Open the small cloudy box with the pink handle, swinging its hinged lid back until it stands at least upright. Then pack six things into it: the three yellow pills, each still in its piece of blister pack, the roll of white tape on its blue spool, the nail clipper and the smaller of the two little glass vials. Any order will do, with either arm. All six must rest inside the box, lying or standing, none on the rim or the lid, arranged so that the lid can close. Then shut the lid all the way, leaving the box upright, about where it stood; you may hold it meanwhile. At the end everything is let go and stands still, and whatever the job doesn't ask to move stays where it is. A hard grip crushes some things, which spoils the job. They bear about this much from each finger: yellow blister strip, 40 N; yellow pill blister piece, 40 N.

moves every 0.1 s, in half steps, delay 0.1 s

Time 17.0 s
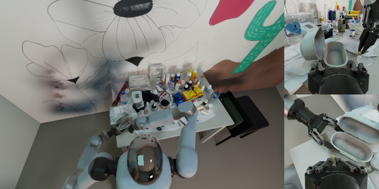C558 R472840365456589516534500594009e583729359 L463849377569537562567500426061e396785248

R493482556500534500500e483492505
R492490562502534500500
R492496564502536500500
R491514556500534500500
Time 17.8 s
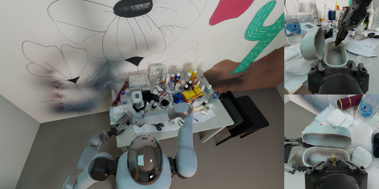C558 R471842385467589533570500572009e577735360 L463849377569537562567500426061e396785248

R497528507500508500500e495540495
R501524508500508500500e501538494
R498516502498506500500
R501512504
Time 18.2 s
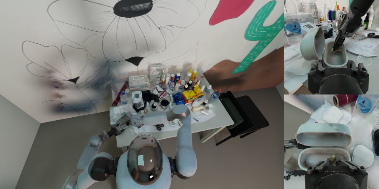C558 R470847386470589535574499567009e576741359 L463849377569537562567500426061e396785248

R498510502
R498514500
R498514500e503524493
R498512500e505524493
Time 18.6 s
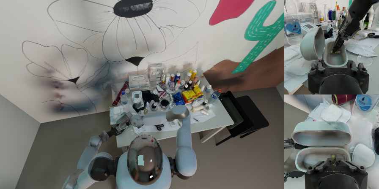C558 R470850387470589535575499566009e575743359 L463849377569537562567500426061e396785248

R500506500500502500507
R500502502500502500507
R500500502500500500505
hold
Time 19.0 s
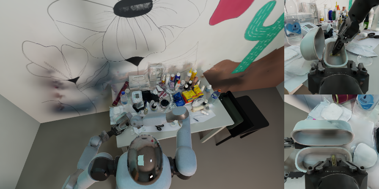C558 R470851387470589535575500566013e575746358 L463849377569537562567500426061e396785248

hold
hold
R502478502500502500500
R504458501
R517440505500518500507
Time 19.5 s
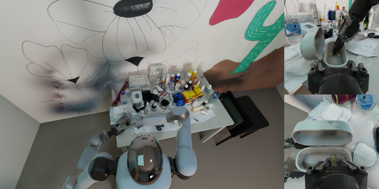C558 R470851387470589535575500566014e576746358 L463849377569537562567500426061e396785248

R530434507498532502507
R533444505498534502505e533510491
R540458508498534502500e530520487
R539474502496536503500
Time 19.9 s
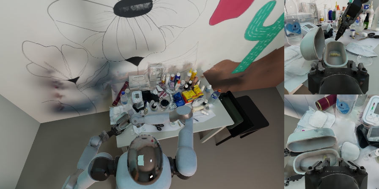C558 R478839389479589540588499548020e581744357 L463849377569537562567500426061e396785248

R541480503496538503500
R539486504496536503500
R541490505496536503500
R539492506496536501500
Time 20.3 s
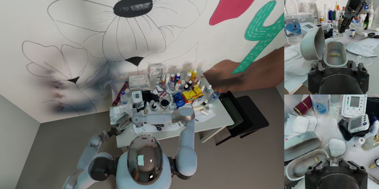C558 R487835391489590542597501523020e585747356 L463849377569537562567500426061e396785248

R537494506496536501500
R537496506498536502500
R540498508498538500500
R541502505496538501500e499486504
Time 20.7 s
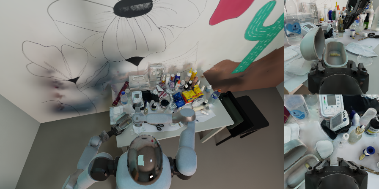C558 R495834392500591542600501496020e586748355 L463849377569537562567500426061e396785248

R538502508496536503500e497476509
R541500514498536500500
R544502511498536498500
R544506509498536500500
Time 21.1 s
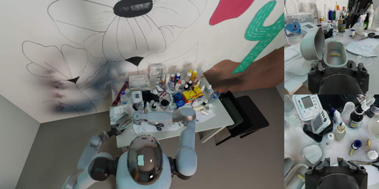C558 R504835394511592538595501470020e586746355 L463849377569537562567500426061e396785248

R544512507498538500500e501478506
R547516504496538501500e499476506
R549514512500536500500
R544522509500532500500
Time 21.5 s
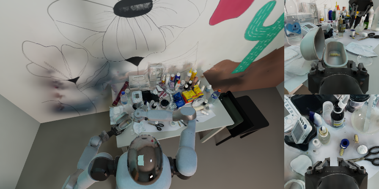C558 R512838394519593533586500449020e586745356 L463849377569537562567500426061e396785248

R537528502498526500500
R528524499496520501500
R520516499498516500500e500500500
R510514500500510500500e496500501
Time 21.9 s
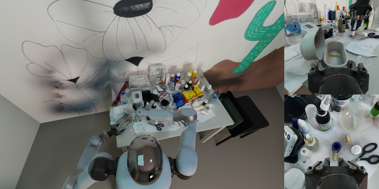C558 R520843396525593527574500432020e588747355 L463849377569537562567500426061e396785248

R505514503500506500500
R502514502
R502516500500504500500
R500516500
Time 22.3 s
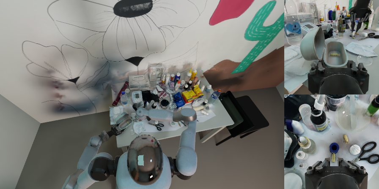C558 R522846396527593526571499429020e587748355 L463849377569537562567500426061e396785248

R500516500500504500500
R500512500
R500506500
hold
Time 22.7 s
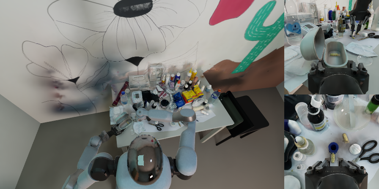C558 R523848396528593525569499428020e587750354 L463849377569537562567500426061e396785248

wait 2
R498506500500502502500
R498512502500506502500
R500514502500506500500
R498508502
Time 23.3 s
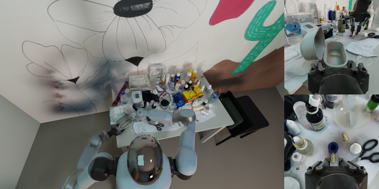C558 R523850396528593524567499426020e587750354 L463849377569537562567500426061e396785248

R496510501
R498512500
R498514500
R498514500
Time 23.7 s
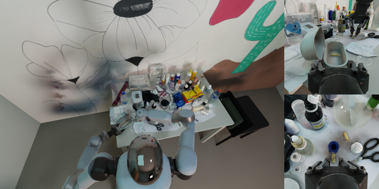C558 R523852396528593524567499426020e586752354 L463849377569537562567500426061e396785248

R498512500500502500485
R500508500500502500485
R500506498500500500490
R500504498
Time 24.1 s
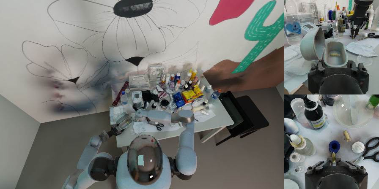C558 R523853397528593524566500425009e585753354 L463849377569537562567500426061e396785248

R500504498
R500504498
R500504498
R500504498
R500504498
R500504498
R490494487
R478486479500496500500
R467458481500480500500
R461434494500466500500
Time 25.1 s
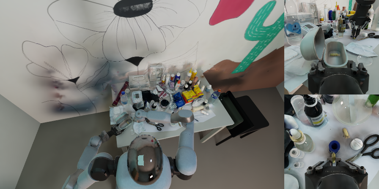C558 R520852394527593525569499427009e585752354 L463849377569537562567500426061e396785248

R458432503500460500500
R458442501500460502500
R455458495500460502500
R453466496502460502500
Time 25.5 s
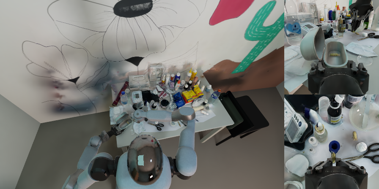C558 R512841393519593531586499449009e585745356 L463849377569537562567500426061e396785248

R450476494502460500500
R448482492500460500500
R448486490500460500500
R452488492502460500500
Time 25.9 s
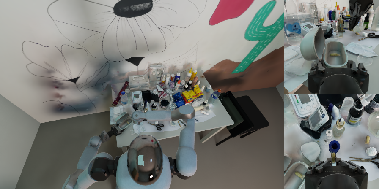C558 R503837391511593535596499472009e584742357 L463849377569537562567500426061e396785248

R452492490502460500500
R452494490500460500500
R452494492500460500500
R452494492500460500500
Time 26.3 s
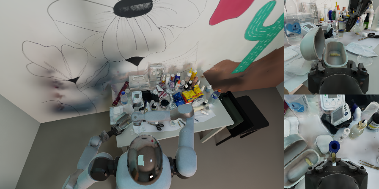C558 R492836389499593536600499504009e581739358 L463849377569537562567500426061e396785248

R452498492500462500500
R450498492502462500500
R448502492502460500500e488516500
R448506490500460500500e488524498
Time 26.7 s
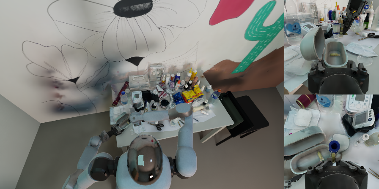C558 R482836386489593535595499532009e578737359 L463849377569537562567500426061e396785248

R445520485498462502500
R445526487500464502500
R470522491500478500500
R483526495500486498500
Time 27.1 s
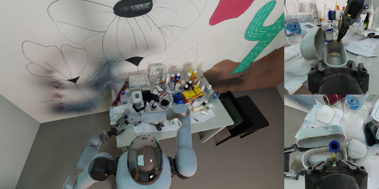C558 R472840384479593531583500556009e574740359 L463849377569537562567500426061e396785248

R485532496500484498500
R485534494500484500500
R489528496500488500500
R491518495498492500500
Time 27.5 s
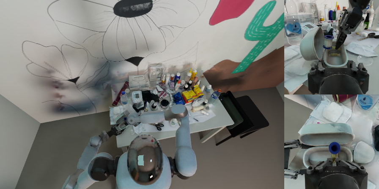C558 R469845384477593529577499564009e572742360 L463849378569537563567500426061e396785248

R493514495
R498514498
R499518496
R499520496
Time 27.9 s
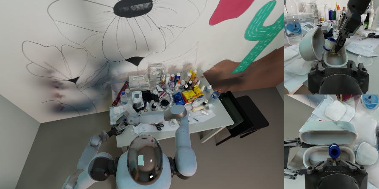C558 R468847383476593528575500566009e571743359 L462849378569537563567500426061e396785248

R501524496
R503526493
R503526491498500498506 L504500497
R505524491498500498506 L504500497
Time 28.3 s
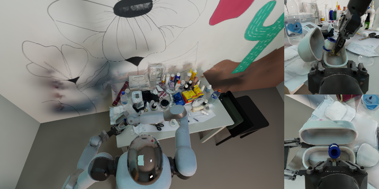C558 R468848384475593529575500566009e571743359 L462850378568537563568500426061e396785248

R505518491 L504500497
hold
R498498502
R498498502
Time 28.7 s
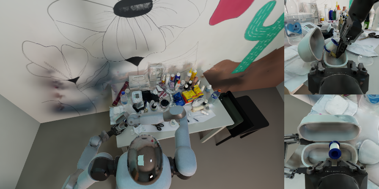C558 R469852382476593527575500566013e570745359 L462850378569537563567500426061e396785248

R498498502
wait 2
R502492498
R505486495
R509482491
R513482490
R512482488
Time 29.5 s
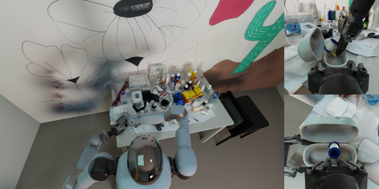C558 R469850382476593528575500566014e572744359 L463849377569537562567500426061e396785248

R511480490
R507488493
R504496497
hold
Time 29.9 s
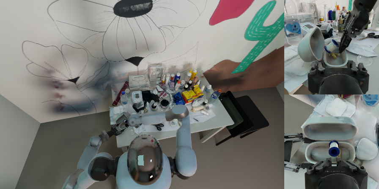C558 R471846380475593528575500566014e574742359 L463849377569537562567500426061e396785248

hold
hold
R505488493507504505530
R508474489512506512530
R507476483515506520522
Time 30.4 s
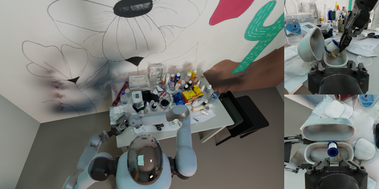C558 R471844380474591532576500565029e576743359 L463849377569537562567500426061e396785248

R506484485520508523506
R505494481520508523500
R503496479518506523500e547558468
R504498485520508523500e547564464
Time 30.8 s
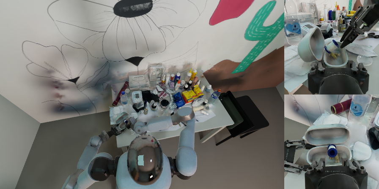C558 R472839380461579547580503560043e585747355 L463849377569537562567500426061e396785248

R504500485518510525500
R499500484518508525500
R502504489518510523500
R503508491520510523500
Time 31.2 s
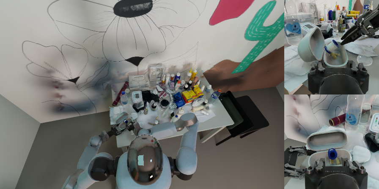C558 R472837379452562562583509556043e592757349 L463849377569537562567500426061e396785248

R501508494520510523500
R501512496520510523500
R498510498520510523500e501564459
R498514498518508521500e497564458
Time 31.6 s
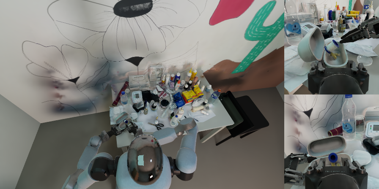C558 R471836380447544573584515552043e593766345 L463849377569537562567500426061e396785248

R500514500517508519500
R502510502510506511500
R499512496
R498502498
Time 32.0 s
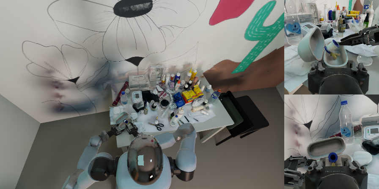C558 R471837380447528580585520550043e592776338 L463849377569537562567500426061e396785248

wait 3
R495504505
R490508512
R488508514
R490506512e501518484
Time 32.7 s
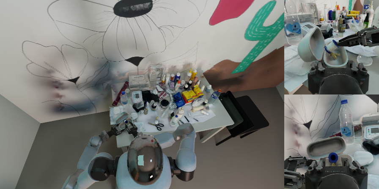C558 R470838381447528580585520549043e591776338 L463849377569537562567500426061e396785248

R489506510e503522481
R497506507
R497504509
R493504509
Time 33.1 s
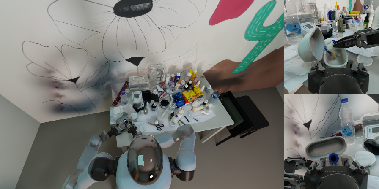C558 R468839383447528580585520549043e590779336 L463849377569537562567500426061e396785248

R493506507
R495504505500500498476e502514488
R496502501500500500476e506514485
R500500500500500500483
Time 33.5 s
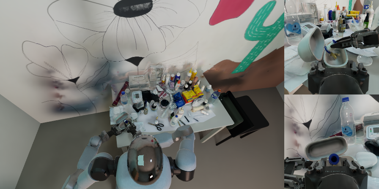C558 R467840384447528580585520549034e590780336 L463849377569537562567500426061e396785248

R502502500500500500492
R502502500500500500492
R502502500500500500492
R500488500500496498490
R500474500499492494490
R498464500498482488490
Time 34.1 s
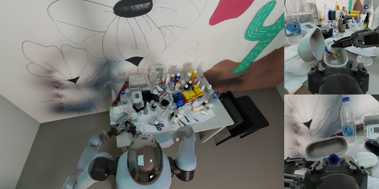C558 R467839384446530579584519550029e591779335 L463849377569537562567500426061e396785248

R492460499499472482490
R492464499499468480490
R489466498499466480490e532436525
R489474496499466480490e526442522
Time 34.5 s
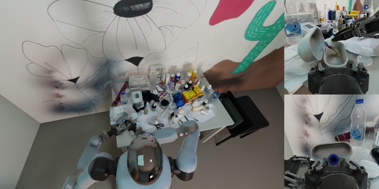C558 R466834383438538569577511563029e596769341 L463849377569537562567500426061e396785248

R490474500499468480490
R486476498499468480490
R485480496499468480490
R485488494498468478490
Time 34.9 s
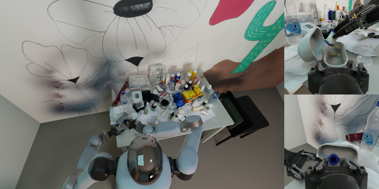C558 R463831381429551549558502582029e600756346 L463849377569537562567500426061e396785248

R483492495498468478490
R483494495501468480490e478456526
R485500494500468478490e473460523
R487502496498468478490
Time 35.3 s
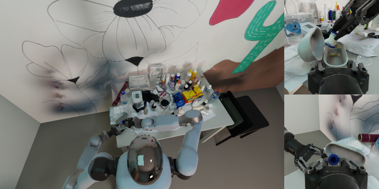C558 R461831378429563530537496593029e596745352 L463849377569537562567500426061e396785248

R486500498499468480490
R490508500499468480490
R491514497498468478490
R496516501500468478490
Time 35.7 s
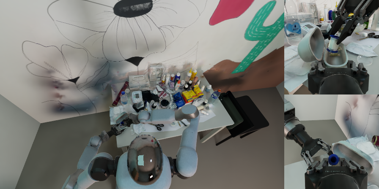C558 R458832376432572514516496599029e589738356 L463849377569537562567500426061e396785248

R496518501500468478490
R500522502500468478490
R502522502500468478490
R503524506499474480490
